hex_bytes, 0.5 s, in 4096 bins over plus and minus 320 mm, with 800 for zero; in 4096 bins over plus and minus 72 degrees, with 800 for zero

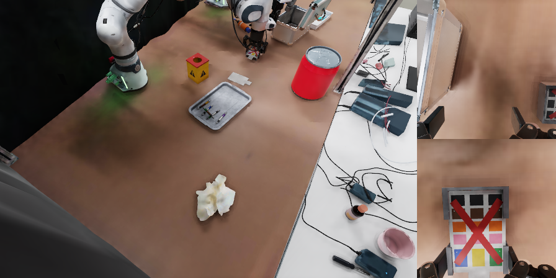R 265 832 1168, 0 100 2, 85 1 -52, 77. L 387 755 1336, 0 100 0, -50 0 -87, 87. Camera 868, 0 83 56, 100 0 0

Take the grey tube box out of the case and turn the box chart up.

8037FE8938087FA7F7935800800800800800800000
